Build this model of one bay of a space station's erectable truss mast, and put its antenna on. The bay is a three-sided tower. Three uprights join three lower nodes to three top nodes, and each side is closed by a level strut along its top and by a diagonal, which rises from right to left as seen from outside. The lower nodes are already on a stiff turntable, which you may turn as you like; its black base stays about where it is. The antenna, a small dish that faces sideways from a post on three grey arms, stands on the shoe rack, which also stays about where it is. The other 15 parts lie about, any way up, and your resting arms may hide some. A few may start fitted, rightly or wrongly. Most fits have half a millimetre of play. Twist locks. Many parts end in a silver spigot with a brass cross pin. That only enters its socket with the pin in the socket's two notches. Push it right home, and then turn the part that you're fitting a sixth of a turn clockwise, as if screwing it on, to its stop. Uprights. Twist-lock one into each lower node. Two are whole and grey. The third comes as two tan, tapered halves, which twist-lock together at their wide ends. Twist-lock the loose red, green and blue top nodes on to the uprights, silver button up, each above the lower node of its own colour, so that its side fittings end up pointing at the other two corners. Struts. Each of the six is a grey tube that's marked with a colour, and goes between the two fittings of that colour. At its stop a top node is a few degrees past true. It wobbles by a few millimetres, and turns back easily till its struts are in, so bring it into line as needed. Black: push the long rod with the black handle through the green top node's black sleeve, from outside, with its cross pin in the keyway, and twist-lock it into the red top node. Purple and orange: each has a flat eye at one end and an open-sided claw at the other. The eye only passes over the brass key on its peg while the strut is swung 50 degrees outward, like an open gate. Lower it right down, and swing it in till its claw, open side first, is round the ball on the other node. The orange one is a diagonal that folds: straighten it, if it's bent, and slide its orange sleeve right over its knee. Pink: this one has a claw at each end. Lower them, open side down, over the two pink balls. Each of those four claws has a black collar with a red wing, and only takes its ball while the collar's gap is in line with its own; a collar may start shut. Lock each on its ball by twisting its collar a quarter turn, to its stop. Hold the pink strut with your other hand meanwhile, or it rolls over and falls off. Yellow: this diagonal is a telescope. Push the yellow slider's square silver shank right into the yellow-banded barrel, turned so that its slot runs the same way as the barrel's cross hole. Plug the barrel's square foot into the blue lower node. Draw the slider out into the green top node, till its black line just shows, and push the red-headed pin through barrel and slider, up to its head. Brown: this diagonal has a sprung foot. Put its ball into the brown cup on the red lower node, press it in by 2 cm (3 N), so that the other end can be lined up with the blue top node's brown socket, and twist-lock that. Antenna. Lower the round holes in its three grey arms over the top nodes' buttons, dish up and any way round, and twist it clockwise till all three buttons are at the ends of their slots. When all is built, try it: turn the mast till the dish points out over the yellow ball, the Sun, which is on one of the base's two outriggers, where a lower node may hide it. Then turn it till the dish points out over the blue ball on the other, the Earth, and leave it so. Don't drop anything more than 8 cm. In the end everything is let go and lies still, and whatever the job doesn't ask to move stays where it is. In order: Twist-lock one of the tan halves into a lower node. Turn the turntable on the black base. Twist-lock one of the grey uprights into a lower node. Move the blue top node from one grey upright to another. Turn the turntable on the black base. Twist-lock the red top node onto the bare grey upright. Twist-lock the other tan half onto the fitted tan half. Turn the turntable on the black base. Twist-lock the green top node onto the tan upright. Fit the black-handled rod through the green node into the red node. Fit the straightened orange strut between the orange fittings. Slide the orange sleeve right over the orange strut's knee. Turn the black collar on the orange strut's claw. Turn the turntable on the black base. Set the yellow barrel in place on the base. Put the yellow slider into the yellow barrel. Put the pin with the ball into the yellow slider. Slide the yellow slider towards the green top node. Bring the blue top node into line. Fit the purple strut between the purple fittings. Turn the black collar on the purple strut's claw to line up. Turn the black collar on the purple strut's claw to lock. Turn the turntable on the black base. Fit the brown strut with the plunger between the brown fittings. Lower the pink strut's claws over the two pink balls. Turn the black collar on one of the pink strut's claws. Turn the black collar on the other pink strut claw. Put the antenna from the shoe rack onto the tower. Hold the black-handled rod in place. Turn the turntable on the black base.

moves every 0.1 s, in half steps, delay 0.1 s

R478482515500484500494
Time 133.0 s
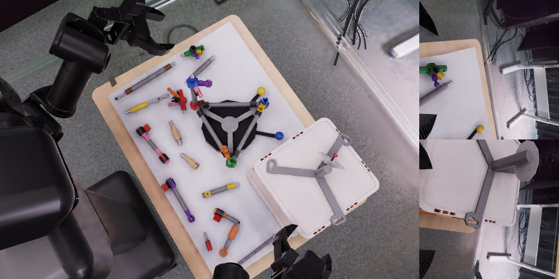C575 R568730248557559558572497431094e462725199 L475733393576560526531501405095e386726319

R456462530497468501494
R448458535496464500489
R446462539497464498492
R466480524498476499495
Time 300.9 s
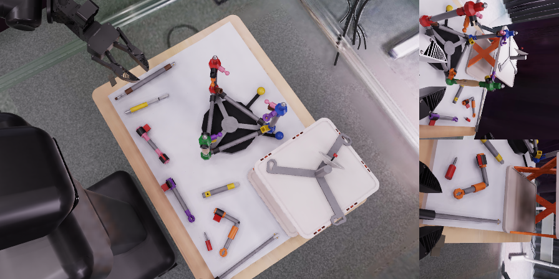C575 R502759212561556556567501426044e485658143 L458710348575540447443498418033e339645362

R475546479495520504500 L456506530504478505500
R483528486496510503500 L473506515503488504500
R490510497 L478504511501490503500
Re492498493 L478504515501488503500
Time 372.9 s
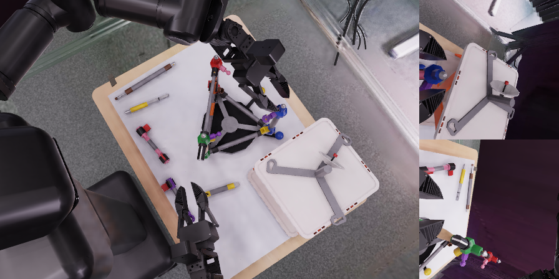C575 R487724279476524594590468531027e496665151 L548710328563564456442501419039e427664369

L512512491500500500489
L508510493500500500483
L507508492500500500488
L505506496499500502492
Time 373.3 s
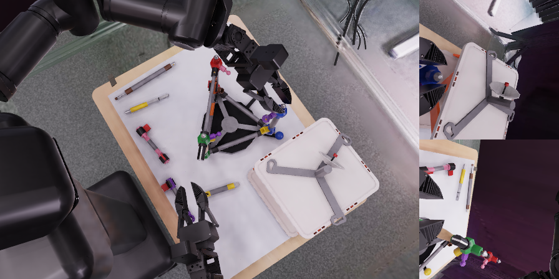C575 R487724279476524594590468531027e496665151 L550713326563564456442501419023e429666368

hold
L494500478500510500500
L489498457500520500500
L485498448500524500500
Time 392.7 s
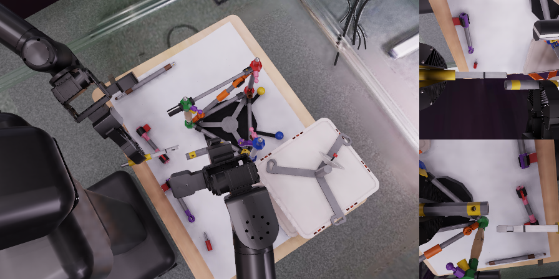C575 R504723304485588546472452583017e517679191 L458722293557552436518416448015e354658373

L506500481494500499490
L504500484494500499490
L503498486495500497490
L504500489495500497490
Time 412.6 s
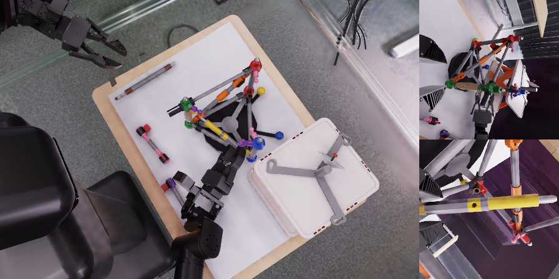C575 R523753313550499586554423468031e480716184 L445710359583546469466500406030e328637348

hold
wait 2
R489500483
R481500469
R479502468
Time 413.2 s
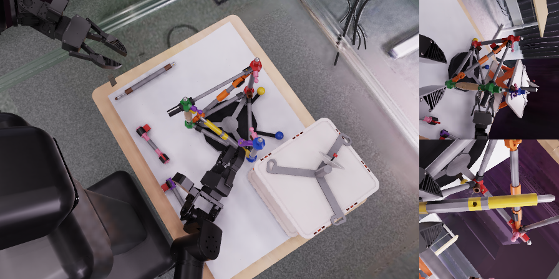C575 R522753311550499586554423468032e479715183 L445710359583546469466500406030e328637348

R487500482
R490500485
R491498483
R490500485
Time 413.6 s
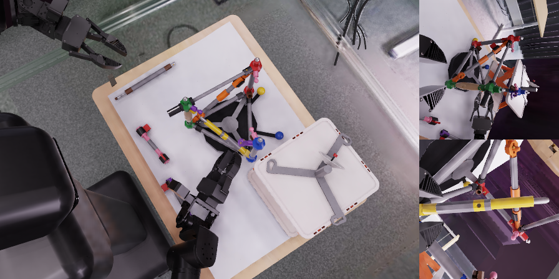C575 R520753306550500586555423468032e478714179 L445710359583546469466500406031e328637348

R492500486
R492498489
R492498489
R492498489
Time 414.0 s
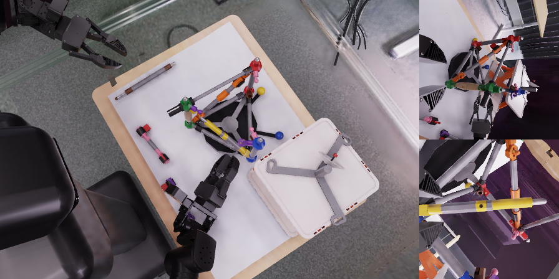C575 R518754304550500586555423468032e478713176 L445710359583546469466500406031e328637348

R492500489
R495498493
hold
hold
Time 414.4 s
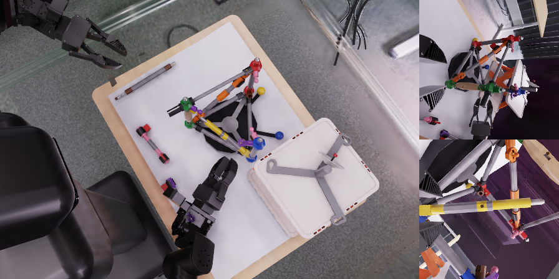C575 R517754302550500586555423468032e478712174 L445710359583546469466500406031e328637348

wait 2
R495504472497494510500
R491510442491488520500
R495510451489490515500
R491506454491490516500
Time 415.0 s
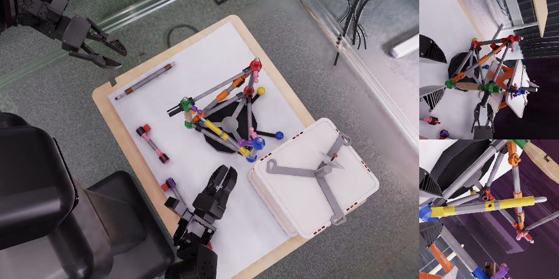C575 R516755295546507589562426474032e480707168 L445710359583546469466500406031e328637348

R486508442489488524500
R493508450490492517500
R491506454491490516505
R485512441487486523505
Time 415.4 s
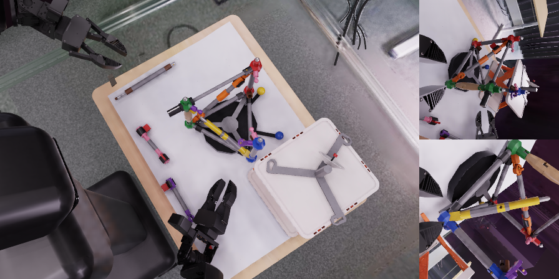C575 R514757285538519591573434483032e483697159 L445710359583546469466500406031e328637348

R495508451491490516500
R491506454491490516500
R487514440487488523500
R497510452489492515500
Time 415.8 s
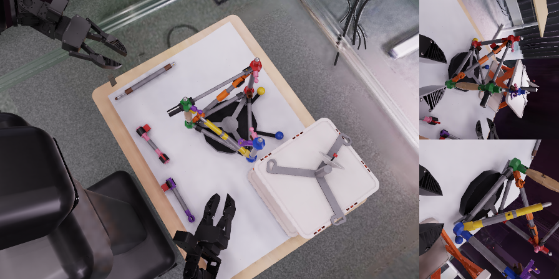C575 R512759274526530592583445494036e486687153 L445710359583546469466500406031e328637348

R492508452491492516500
R487510438490488522500
R495512451489490515500
R496514450489490516505
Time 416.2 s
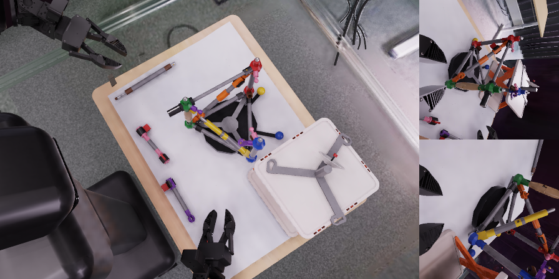C575 R510760264515539591589455504036e489677150 L445710359583546469466500406031e328637348

R488514439487488523505
R497514448489492515500
R490514449490492517500
R486516435487488523500
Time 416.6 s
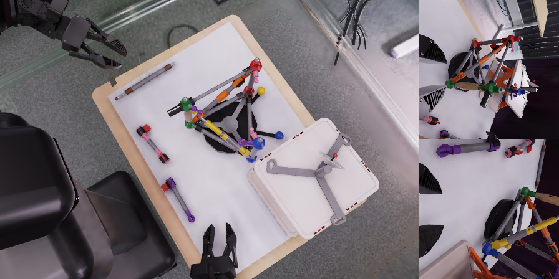C575 R508762254503546589594468514040e490671148 L445710359583546469466500406031e328637348

R495514447489492515500
R495512451489492515500
R488512448489490519500
R495514447489492515500
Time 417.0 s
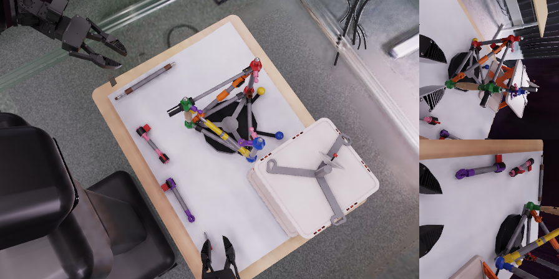C575 R506764243490552585596482523041e491666148 L445710359583546469466500406031e328637348

R496510470495496509500
R498508474495496509500
R495506472494496510500
R497506473493496508500
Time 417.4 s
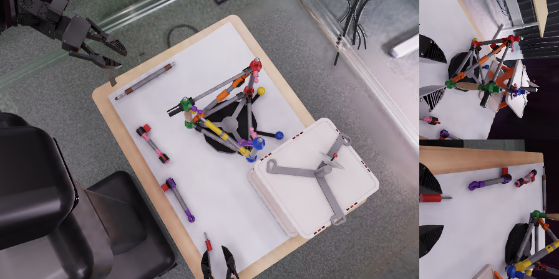C575 R505765237482555582596491527041e491665147 L445710359583546469466500406031e328637348

R497506477496496507500
R499506481497498505500
R500506484497498505500
R496504486
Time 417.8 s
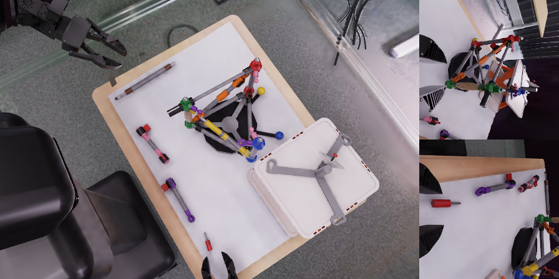C575 R505766233477556580595496530041e491664147 L445710359583546469466500406031e328637348

R499504486498498503500
R497504485497498505500
R499504490
R498502495
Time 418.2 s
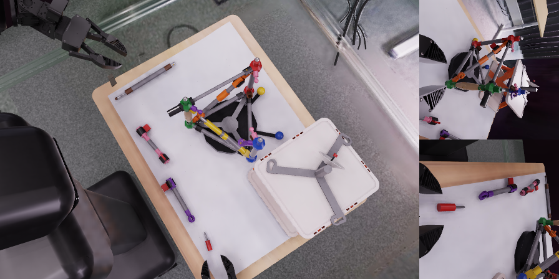C575 R504766231475556579595499531041e491664147 L445710359583546469466500406031e328637348

R498502495
R499502497
R499502497
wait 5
R494514515
R487528532497500501500
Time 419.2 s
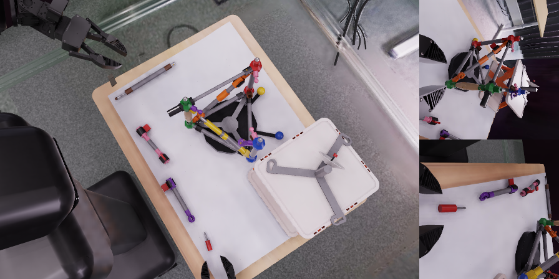C575 R504767230475557578595499531041e491665147 L445710359583546469466500406031e328637348

R485526540
R490518538
R494514531
R496512528
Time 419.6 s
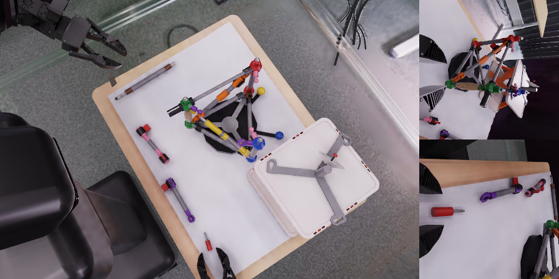C575 R501773236474558577595501531041e490670148 L445710359583546469466500406031e328637348

R499504518501500498460
R501498510501500498460
R503496506501498498469
R504498505501500498486
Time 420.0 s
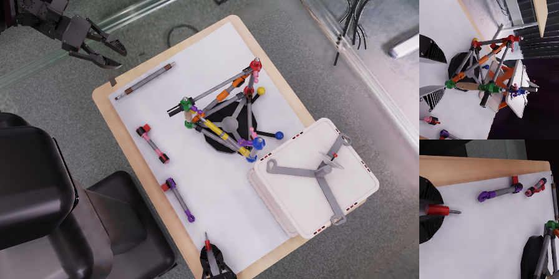C575 R500774238474558577595501532014e490672149 L445710359583546469466500406031e328637348

R503498504501500498486
R501498503500500500486
R502480497
R502462492
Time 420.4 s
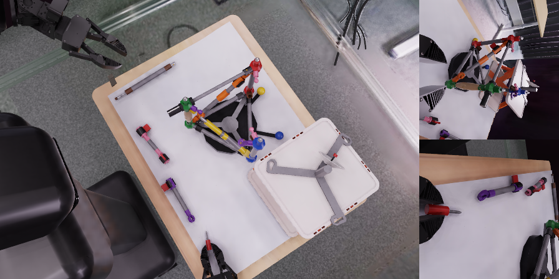C575 R501773239474558577595500531014e490671149 L445710359583546469466500406031e328637348

R504454489
R502454492
R500472496
R498490499
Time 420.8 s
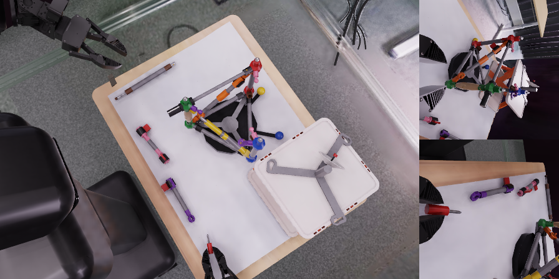C575 R502765237474558577595500532014e492664147 L445710359583546469466500406031e328636348

hold
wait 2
L506454494500506491500
L513408489501510482500
L522388485503512479500
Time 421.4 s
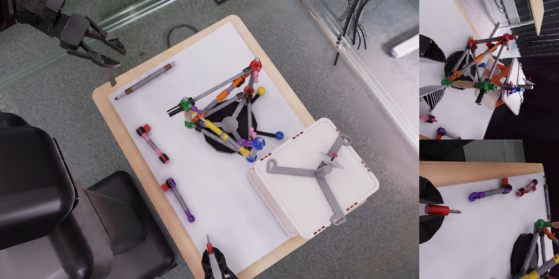C575 R502764237474558577595500532014e492663147 L445704358584542467463501407031e327636347

L524390481502514480500
L532392475503514483500
L538396473503512486500
L548402463504514489500
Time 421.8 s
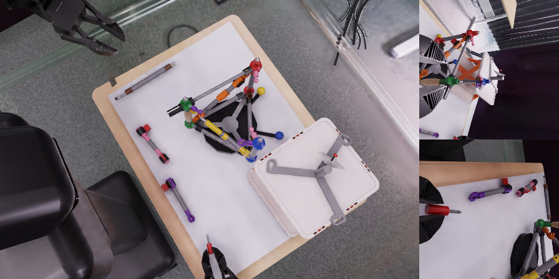C575 R502764237474558577595500532014e492663147 L451682354586532460456506410031e326635344

L555410459507514492500
L567424450507514499500
L575434448509512505500
L572460449509512509505
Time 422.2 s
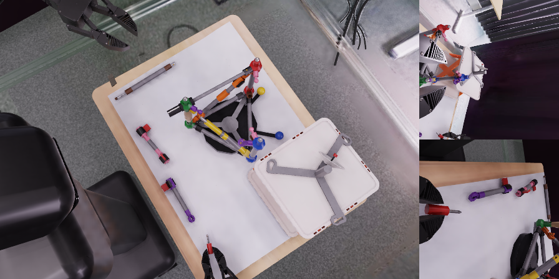C575 R502764237474558578595500532014e492662147 L463666347583531454449510414031e330636350

L565482454508510514505
L562492459510506515500
L558504461511504517500e590542577
L555518462511504522500
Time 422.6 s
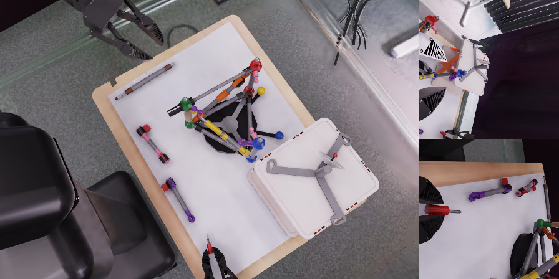C575 R502764237474558578595500532014e492662147 L476663338577543453444509418035e345642365

L551520466510502519500
L548524467508502518500
L544536470511502522500
L536530472508502518500
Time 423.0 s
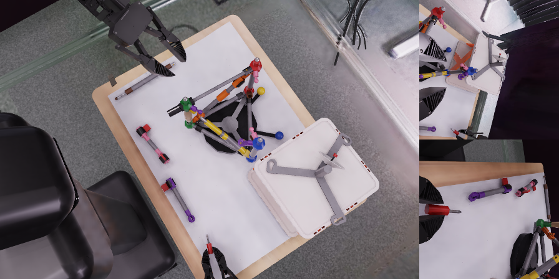C575 R502764237474558578595500532014e492662147 L486671332568559457443506418035e371655378

L531538476510500519500
L531552481512498523500
L526546478509500521500
L523548483509500521500e565474495
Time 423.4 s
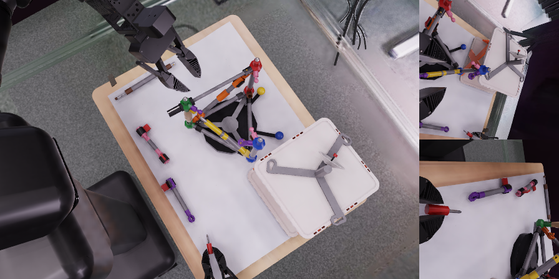C575 R502764237474558578595500532014e492662147 L493680328558572462443503418035e394658380

L523560488512498523500e564466492
L518556487513498521500
L516556488511498522500
L517564491511496525500
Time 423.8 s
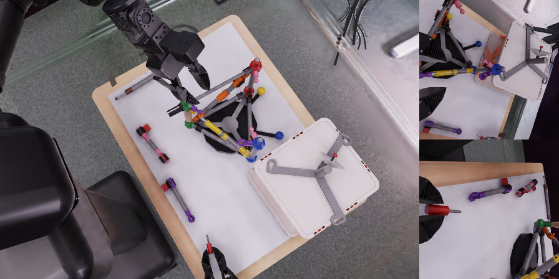C575 R502764237474558578595500532014e492662147 L497691326547583470444502417035e407654378

L514560492511496522500e550466484
L511562492511498522500e545460481
L511566497514496524500
L508566493513496521500
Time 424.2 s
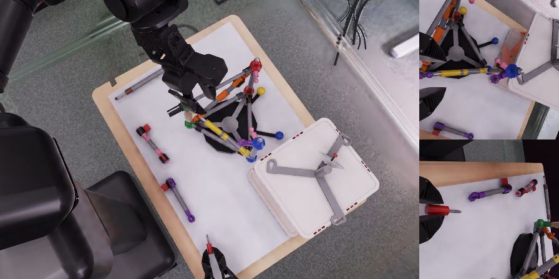C575 R502764237474558578595500532014e492662147 L500704324534591478446499416035e418649375

L507564495513498521500
L505568496512496523500e552474467
L503564495512496520500e548468467
L502538505509498512500
